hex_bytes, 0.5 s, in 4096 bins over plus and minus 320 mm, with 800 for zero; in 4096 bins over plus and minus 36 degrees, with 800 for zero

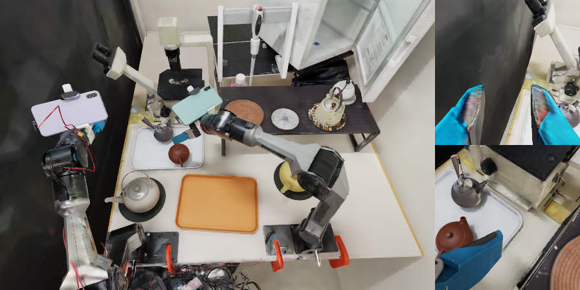R -114 738 537, -40 74 54, 78 -3 63, 118. L -406 593 480, -33 50 81, 93 2 36, 56. Camera 905, -1 84 54, 100 1 0

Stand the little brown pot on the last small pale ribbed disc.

7307368688357597FF2A88008008008008008009B5
